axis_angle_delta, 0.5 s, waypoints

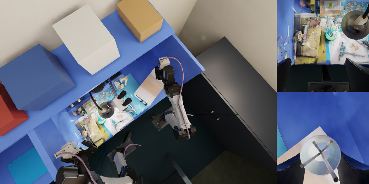R 319 -360 259, 75 -30 -59, -38 -93 0, 45. L 206 282 399, 77 -1 -64, 0 -100 1, 87. Camera 167 -63 1139, 13 -10 -99, -59 -81 0

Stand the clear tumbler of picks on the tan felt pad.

right position: -8.9 14.3 -0.1; rotation: 0.01 -0.01 1.00 33.5; gripper: 3.5
left position: 0.0 0.0 0.0; rotation: -0.48 0.88 -0.03 0.1
